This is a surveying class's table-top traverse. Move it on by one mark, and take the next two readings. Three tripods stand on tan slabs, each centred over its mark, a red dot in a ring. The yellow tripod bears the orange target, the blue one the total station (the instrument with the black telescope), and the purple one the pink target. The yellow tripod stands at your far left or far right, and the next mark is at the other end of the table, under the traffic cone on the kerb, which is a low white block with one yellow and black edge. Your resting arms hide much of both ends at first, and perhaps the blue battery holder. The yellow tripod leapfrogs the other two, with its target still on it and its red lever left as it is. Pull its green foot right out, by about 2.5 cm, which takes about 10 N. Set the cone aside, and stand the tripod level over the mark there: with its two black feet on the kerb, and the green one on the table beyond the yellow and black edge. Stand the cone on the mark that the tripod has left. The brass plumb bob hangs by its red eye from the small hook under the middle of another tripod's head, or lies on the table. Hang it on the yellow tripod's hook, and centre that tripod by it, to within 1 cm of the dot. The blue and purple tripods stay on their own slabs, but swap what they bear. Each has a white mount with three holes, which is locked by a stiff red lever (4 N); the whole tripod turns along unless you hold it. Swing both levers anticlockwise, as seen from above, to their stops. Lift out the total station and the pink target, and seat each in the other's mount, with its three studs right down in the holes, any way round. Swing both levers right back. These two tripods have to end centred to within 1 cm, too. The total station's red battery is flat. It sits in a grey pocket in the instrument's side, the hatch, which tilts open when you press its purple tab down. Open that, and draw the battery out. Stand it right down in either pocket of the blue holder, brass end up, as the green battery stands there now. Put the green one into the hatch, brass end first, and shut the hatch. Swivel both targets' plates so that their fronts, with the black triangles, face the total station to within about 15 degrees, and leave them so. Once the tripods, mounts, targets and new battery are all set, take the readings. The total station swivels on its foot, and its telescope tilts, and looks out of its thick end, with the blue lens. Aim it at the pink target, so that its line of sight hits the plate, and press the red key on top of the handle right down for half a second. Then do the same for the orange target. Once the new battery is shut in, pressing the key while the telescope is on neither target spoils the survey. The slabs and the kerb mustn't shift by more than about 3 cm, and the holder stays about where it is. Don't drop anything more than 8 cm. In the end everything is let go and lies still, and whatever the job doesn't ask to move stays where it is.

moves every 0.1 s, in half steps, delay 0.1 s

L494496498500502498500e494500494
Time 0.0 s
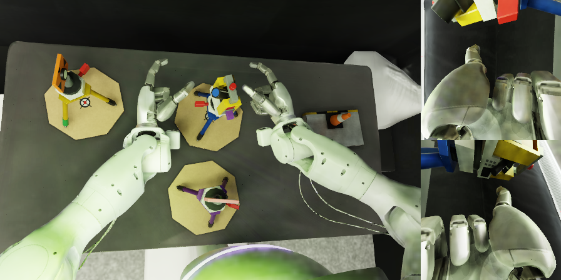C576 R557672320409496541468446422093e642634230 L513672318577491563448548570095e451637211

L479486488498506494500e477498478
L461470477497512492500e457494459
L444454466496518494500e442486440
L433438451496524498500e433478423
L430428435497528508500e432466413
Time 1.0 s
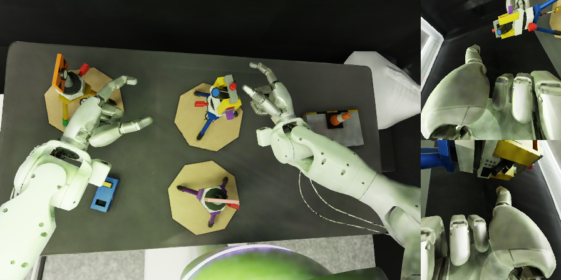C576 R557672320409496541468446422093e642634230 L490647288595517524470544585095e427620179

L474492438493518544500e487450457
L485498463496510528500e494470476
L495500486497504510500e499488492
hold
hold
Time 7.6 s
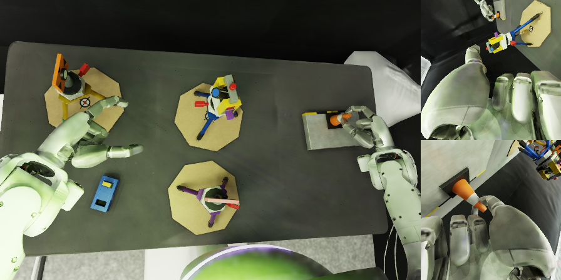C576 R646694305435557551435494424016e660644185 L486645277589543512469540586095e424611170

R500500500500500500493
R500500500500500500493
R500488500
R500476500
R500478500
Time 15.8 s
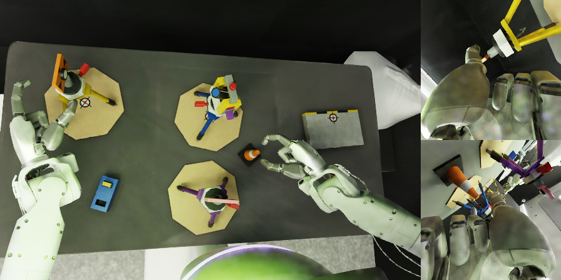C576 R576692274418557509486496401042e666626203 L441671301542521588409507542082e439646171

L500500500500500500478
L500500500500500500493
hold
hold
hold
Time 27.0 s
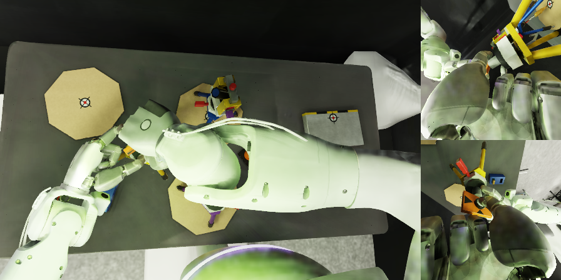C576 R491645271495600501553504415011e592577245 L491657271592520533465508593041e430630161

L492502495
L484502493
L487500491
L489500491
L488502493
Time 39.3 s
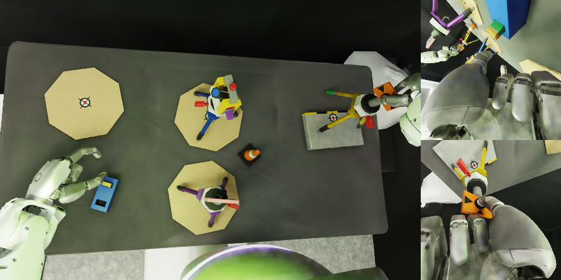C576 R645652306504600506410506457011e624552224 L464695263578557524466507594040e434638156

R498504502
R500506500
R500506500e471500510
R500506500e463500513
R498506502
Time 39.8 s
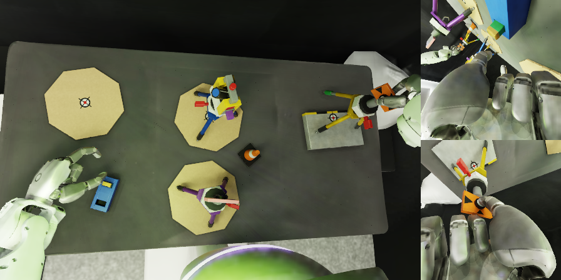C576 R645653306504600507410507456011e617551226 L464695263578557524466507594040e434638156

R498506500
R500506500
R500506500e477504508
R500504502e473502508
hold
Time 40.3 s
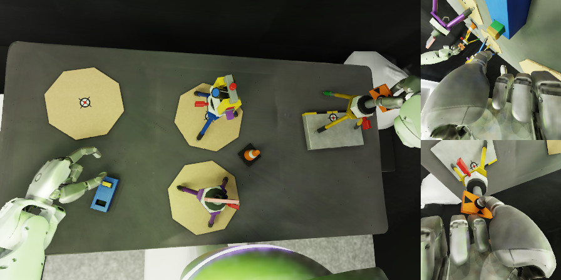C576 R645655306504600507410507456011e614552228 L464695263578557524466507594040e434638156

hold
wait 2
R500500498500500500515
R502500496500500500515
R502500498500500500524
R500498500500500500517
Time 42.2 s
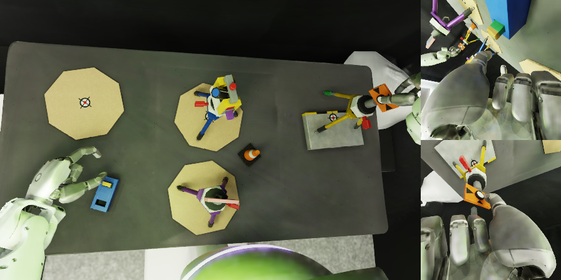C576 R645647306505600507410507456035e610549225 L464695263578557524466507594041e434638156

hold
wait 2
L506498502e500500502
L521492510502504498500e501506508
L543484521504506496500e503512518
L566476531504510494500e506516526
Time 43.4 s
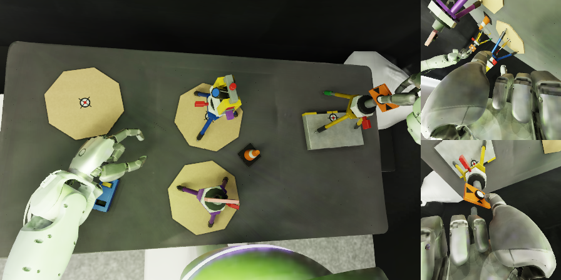C576 R645647306505600507410507456035e610548225 L494682274585551515482501598041e437643168

L633420521514526499500e511504567
L634420509514528503500e511498573
L631420497516528507500e511490573
L621424486515528509500e511484571
L610432478515526511500e511478569
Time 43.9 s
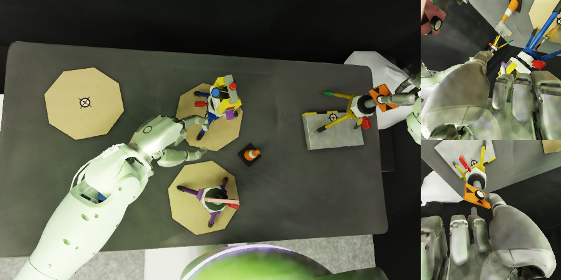C576 R645647306505600507410507456035e610548225 L530661276585552499508489599041e440642187

L600440469515524511500e512472563
L585450466515522513500e510470559
L569460465515520515500e508468551
L555472466513516513500e509470543
L542480473509512511500e508474533
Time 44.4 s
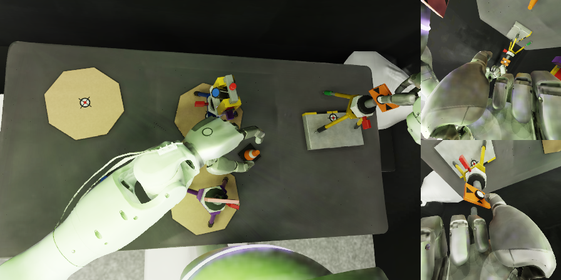C576 R645647306505600507410507456035e610548225 L553648267577563489531478593041e442635202

L529486482507510509500e506480524
L515492489506506506500e503488514
L504498496e500494504
hold
hold
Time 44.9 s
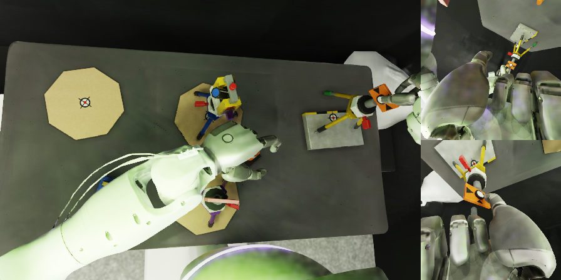C576 R645647306505600507410507456035e610548225 L558646264572568488538476589041e444631208

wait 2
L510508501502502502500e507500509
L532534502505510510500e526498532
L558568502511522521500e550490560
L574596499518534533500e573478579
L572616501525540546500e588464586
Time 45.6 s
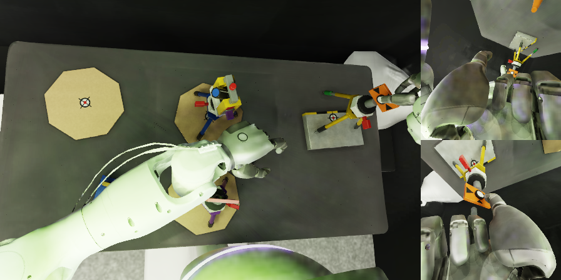C576 R645647306505600507410507456035e610548225 L567657264561577485551476583041e451629216

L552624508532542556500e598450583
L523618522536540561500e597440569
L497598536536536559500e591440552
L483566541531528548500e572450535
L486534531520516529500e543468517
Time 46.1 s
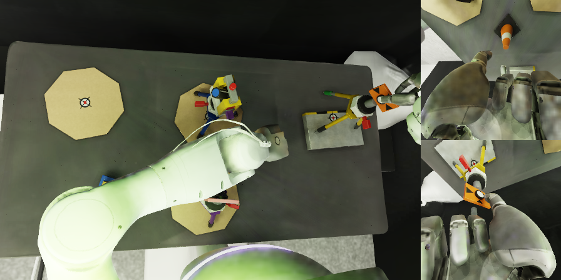C576 R645647306505600507410507456035e610548225 L573687271510600499585492553041e475617234

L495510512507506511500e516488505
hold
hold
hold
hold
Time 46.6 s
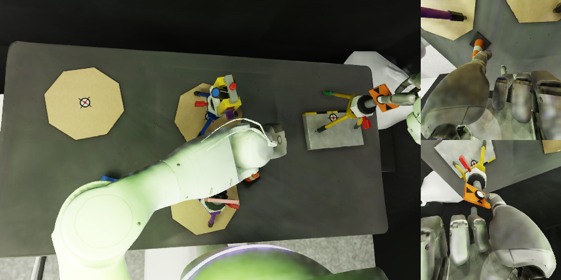C576 R645647306505600507410507456035e610548225 L572690274501600505588497548041e479613236

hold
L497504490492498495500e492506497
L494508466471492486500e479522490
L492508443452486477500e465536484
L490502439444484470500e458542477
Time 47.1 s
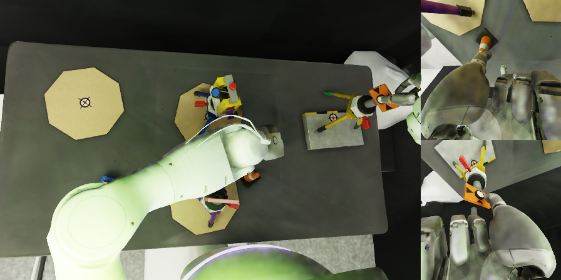C576 R645647306505600507410507456035e610548225 L571691268509599489585498552041e477616235

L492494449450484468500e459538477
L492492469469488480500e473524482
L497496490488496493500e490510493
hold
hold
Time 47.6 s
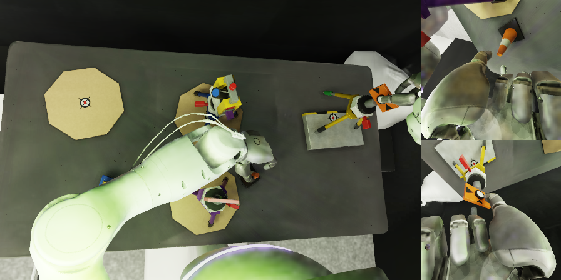C576 R645647306505600507410507456035e610548225 L570690259528588463580501560041e470623230

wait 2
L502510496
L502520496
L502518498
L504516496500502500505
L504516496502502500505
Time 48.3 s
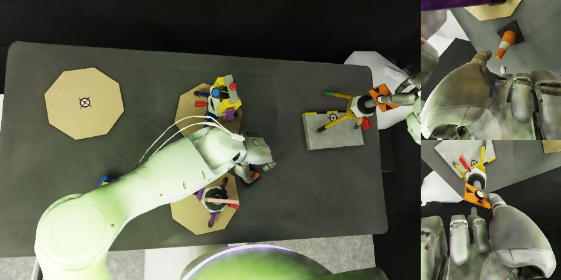C576 R645647306505600507410507456035e610548225 L570693259528588462580501560042e471624230

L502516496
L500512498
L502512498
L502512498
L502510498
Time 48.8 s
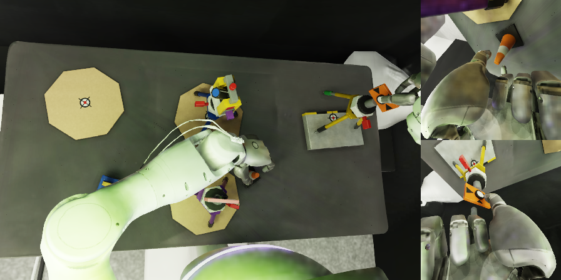C576 R645647306505600507410507456035e610548225 L571697258527589463580500560044e472626230

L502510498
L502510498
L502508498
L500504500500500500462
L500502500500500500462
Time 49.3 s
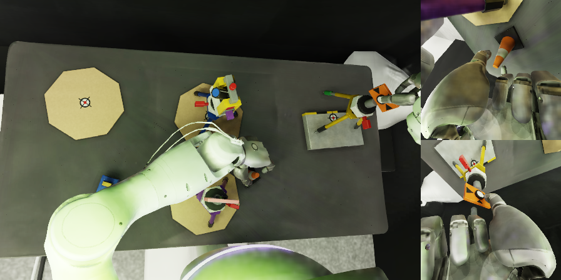C576 R645647306505600507410507456035e610548225 L571699257527589463580500560032e473627230

L500500500500500500489
L500500500500500500495
L500500500500500500495
L500500500500500500495
L500488500
L500476500
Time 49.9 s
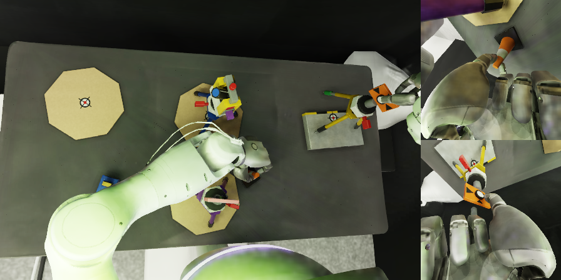C576 R645647306505600507410507456035e610548225 L571699257527589462580501560015e473627230

L500478502
L500490502
hold
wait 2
L509480515502496498490e502496502
L537430551508486495490e507486509
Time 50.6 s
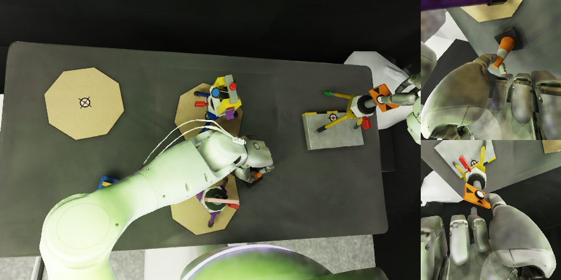C576 R645647306505600507410507456035e610548225 L572695258528589463580500560015e472625231

L564368587517474489490e515472515
L577314600521466483490e519462517
L572280595521466479490e521456517
L557270576519468479490e523454516
L539288551515472483490e521458514
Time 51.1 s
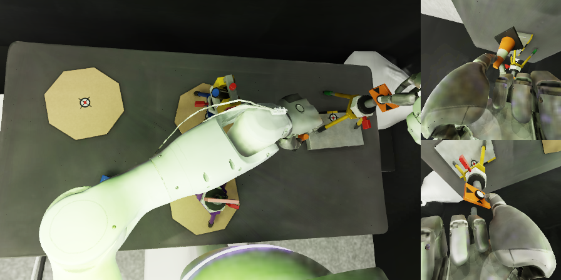C576 R645647306505600507410507456035e610548225 L588650281547587488559479578015e476617234

L522332528511478485490e517466509
L511400511507488490490e510480505
L504464502e506492502
L502494500
hold
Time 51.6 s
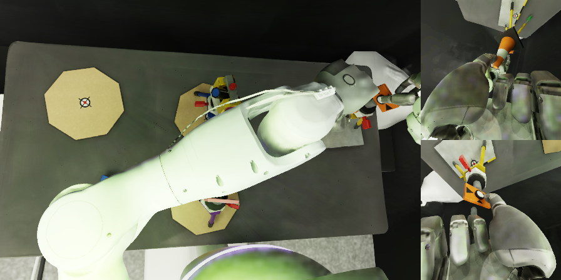C576 R645647306505600507410507456035e610548225 L593620286556583501546469583015e479611236

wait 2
L485502517498496498490e494508498
L443510564495486492490e477530490
L379530620491472485490e456556477
L309568653487458483490e439576462
L240618656483448487490e426586445
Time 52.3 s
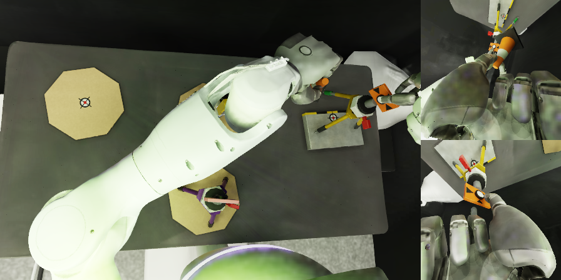C576 R645647306505600507410507456035e610548225 L574624305562579506530470591015e473619232

L338582585488470493490e456548463
L309608559486468499490e455546455
L193676557480450503490e433566423
L290628525484466505490e454540447
L300620486484470505490e460530445
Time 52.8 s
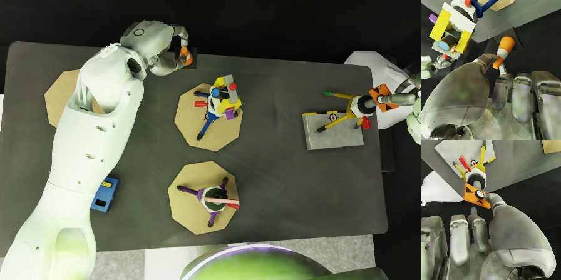C576 R645647306505600507410507456035e610548225 L511658327559579518491483598015e457635217

L213670450477460510490e445538420
L311614455483474511490e464522445
L358582444485480509490e473512456
L327596424483478511490e470512448
L368570437487484509490e477506462
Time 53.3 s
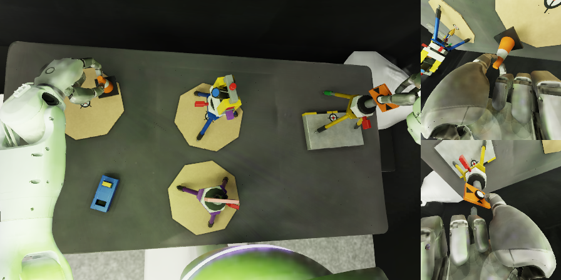C576 R645647306505600507410507456035e610548225 L458689315547586519467497594015e448641204

L458520477496494502490e491502485
L494502496
hold
hold
hold
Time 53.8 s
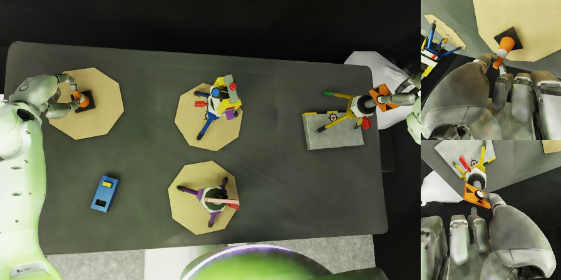C576 R645647306505600507410507456035e610548225 L447694310544588518462500593015e445642200

L498512500
L500520500
L502518500
L500510502500500500532
L502502502500500500532
L502500500500502500520
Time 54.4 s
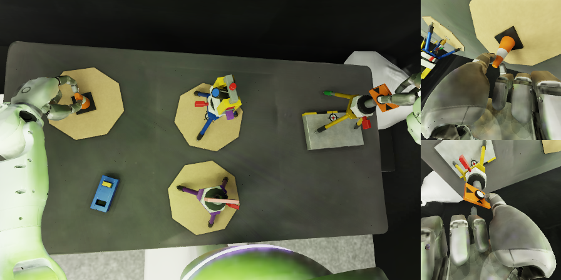C576 R645647306505600507410507456035e610548225 L447698310544588518462500592039e446642201

hold
hold
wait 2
L496488500
L494476498
L494482498
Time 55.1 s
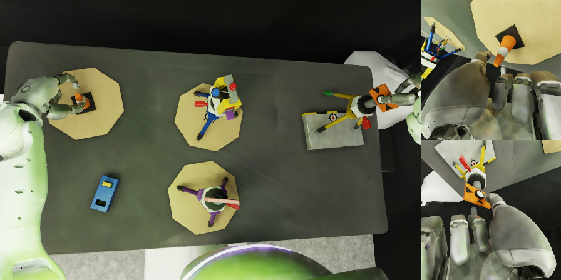C576 R645647306505600507410507456035e610548225 L446696310544588517463500593042e446642201

L494486498
L494478498
L494484498
L494484498
L494476498
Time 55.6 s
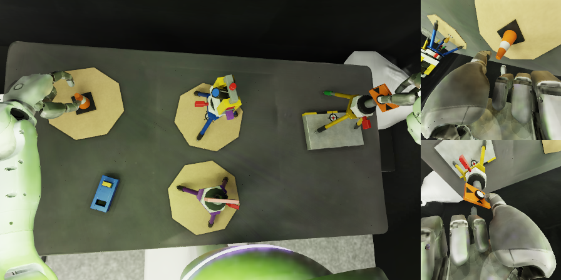C576 R645647306505600507410507456035e610548225 L445691309544588517463500593042e444641199

L494484498
L498496500
hold
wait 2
R496496506500500502500e502500500
R484484521499502508500e510500499
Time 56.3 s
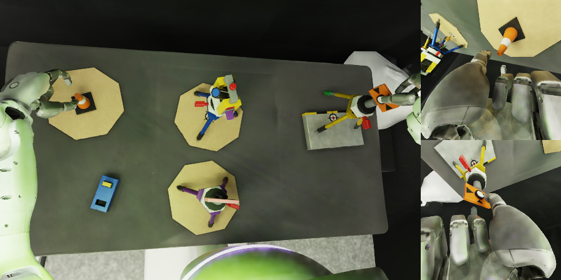C576 R645647306504600507410507456035e610549225 L444689309544588518463500593042e443640198

R471468540499502516500e520502497
R460448553498502522500e526502498
R454428557498500526500e532504496
R454412553498498530500e536504495
R461400545498498530500e538506495
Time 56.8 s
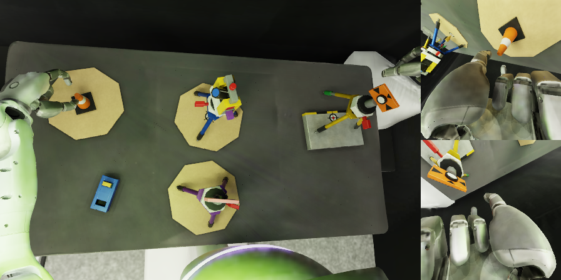C576 R635633319485599505411489457035e616549224 L444689309544588518463500593042e443640198

R469392536500496528500e538506495
R480394523500494526500e535506492
R491406511501492520500e528506494
R498428504501494514500e522504496
R500456500501498510500e514502497
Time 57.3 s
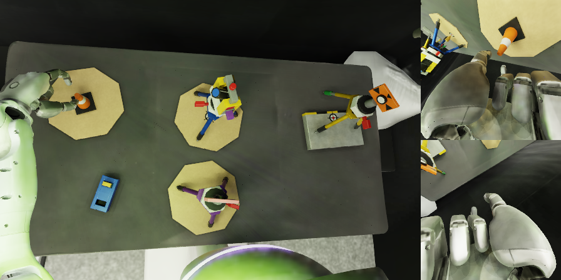C576 R629606326463593503418469452035e624551223 L444689309544588518463500593042e443640198

R502484500e506500498
hold
hold
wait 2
R490518501498498504500e502504504
R462564501493500520500e511518515
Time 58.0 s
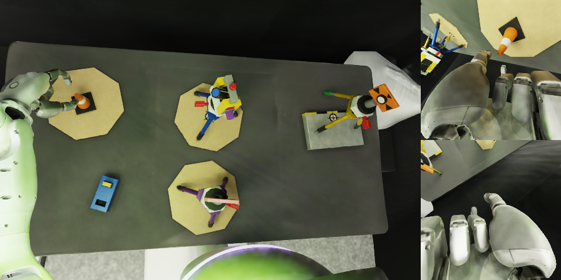C576 R628603326460591503420466451035e627553223 L444689309544588518463500593042e443640198

R426620499485502539500e524538528
R397660489478506555500e535560539
R376680469471514564500e545576539
R367682447463524572500e552590536
R371670427455536573500e556602526
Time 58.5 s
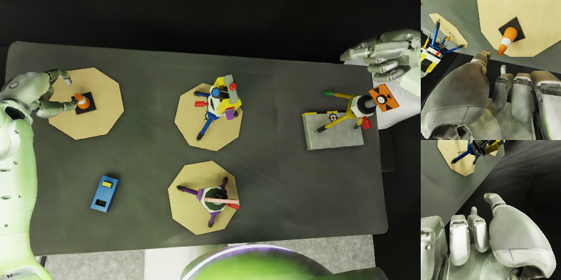C576 R602641321422562493443424468035e635567231 L444689309544588518463500593042e443640198

R384648414449546571500e559608512
R400622407443550564500e560606498
R422600404440552554500e557602484
R444578406439550544500e554590470
R464560411441544536500e549576461
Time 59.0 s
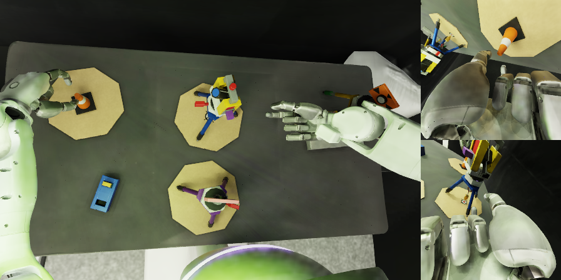C576 R573675297402507519499404530035e650594232 L444689309544588518463500593042e443640198

R477544422446538526500e541560459
R489530435455528519500e533544462
R495518452467520512500e524528470
R498510472481512507500e513516481
R499504490494504502500e504506494
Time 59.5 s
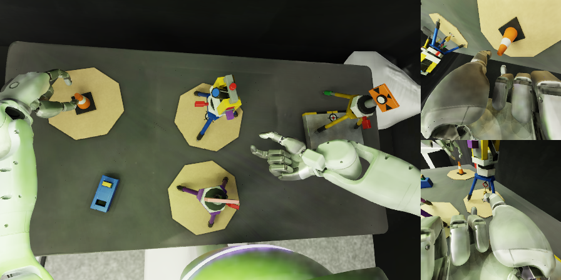C576 R568684279410501544529427561035e659607223 L444689309544588518463500593042e443640198

hold
hold
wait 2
R494502506498502504500e496506504
R475508520491510511500e485522515
R451518535483522521500e470544528
